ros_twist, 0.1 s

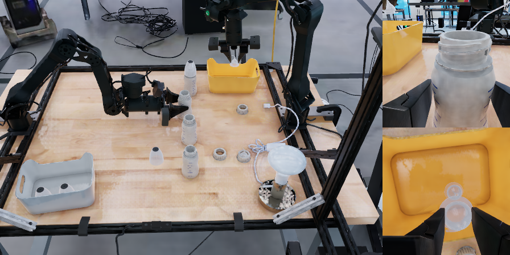R 238 -273 127, 12 -13 -98, -12 -99 12, 22. L 70 -84 59, 12 -99 -10, -99 -12 1, 46. Camera -873 -73 813, 74 -3 -68, -3 -100 1

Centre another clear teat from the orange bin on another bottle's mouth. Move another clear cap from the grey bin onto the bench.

right_twist: {linear: {x: -0.168, y: 0.182, z: 0.104}, angular: {x: 0.07, y: 0.04, z: 1.61}}
right_gripper: {position: 0.012}
left_twist: {linear: {x: 0.000, y: 0.000, z: 0.000}, angular: {x: 0.00, y: 0.00, z: 0.00}}
left_gripper: {position: 0.001}
